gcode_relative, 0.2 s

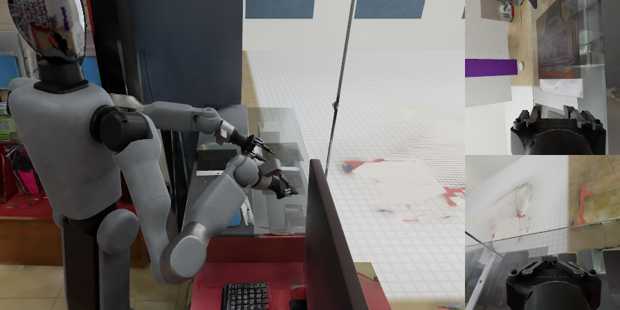R 461 -515 23, 74 -35 -58, -65 -58 -49, 0. L 623 -326 37, 40 -76 -51, -21 47 -86, 41. Camera -588 -895 765, 75 46 -48, 53 -85 0

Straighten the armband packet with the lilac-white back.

T1 G91 G1 X-0.3 Y-0.2 Z-10.5 A0.1 B0.2 C-0.1 S0.0
T2 G91 G1 X-1.3 Y-0.8 Z-10.9 A0.0 B0.0 C0.0 S41.2
